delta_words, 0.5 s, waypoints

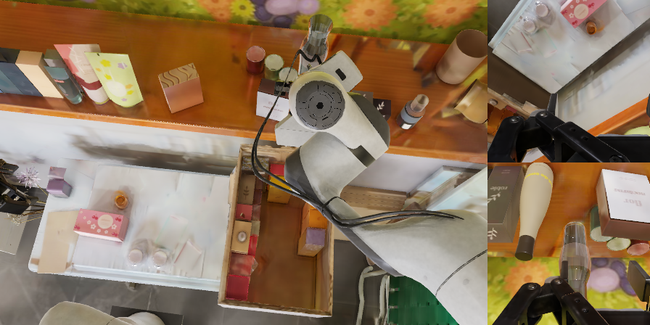R 140 787 491, 9 81 58, -99 1 14, 62. L -465 831 280, 24 95 20, -62 0 79, 87. Camera 1350, 0 93 37, 100 0 0

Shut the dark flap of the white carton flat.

R right 87 up 40 near 94 tipnear 1 ccw 16 tipleft 1 open 26 L right 0 tipaway 0 close 1
